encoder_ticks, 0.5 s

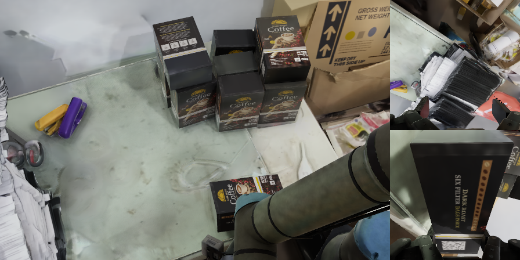R joints 121 -81 144 -103 -147 -137, 210 -189 62, 8 -94 -34, 26 -31 91, 60. L joints 72 -127 111 -104 -81 -16, 374 271 428, 51 0 -86, -1 100 -1, 88. Camera 137 195 1007, 30 -41 -86, -81 -59 0
3428,1131,3687,878,376,487,60,2862,599,3314,863,1122,1869,88

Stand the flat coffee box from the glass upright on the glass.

3446,1083,3667,962,391,507,59,2862,599,3314,863,1122,1869,88
